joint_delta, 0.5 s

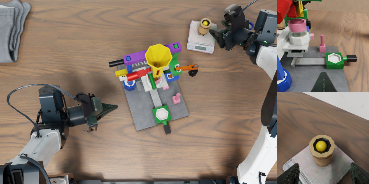R joints -10 123 79 2 -40 -29, 543 -244 106, 68 53 -51, 61 -79 -1, 58. L joints 5 78 20 11 75 45, 243 111 142, 27 -94 -20, -96 -28 1, 0. Camera 22 38 925, 33 0 -95, 0 -100 0

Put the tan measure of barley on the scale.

R496474486486491492501
